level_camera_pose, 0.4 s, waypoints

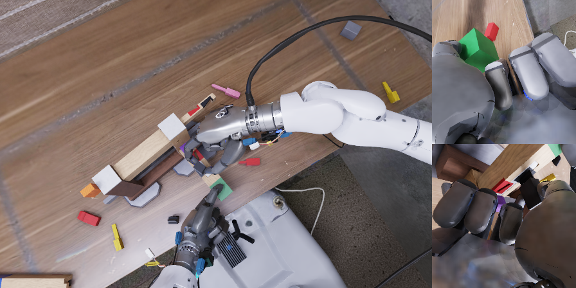R -34 627 81, -37 65 -67, 76 -20 -61, 21, tips -21 -149 233, -17 -174 233, -4 -138 138, 19 -142 130, 32 -145 124. L 11 673 33, 66 3 75, 2 100 -7, 38, tips -50 144 230, -49 191 231, -18 138 131, 4 142 127, 22 144 123. Camera 768, 0 98 21, 100 0 0
R492657270463565433576480439021t500500500i500500500m500500500r500500500l500500500 L503668258566503575502600493038t500500500i500500500m500500500r500500500l500500500

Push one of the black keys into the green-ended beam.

R492659270464565433576479439000 L503668258566503575502600493000
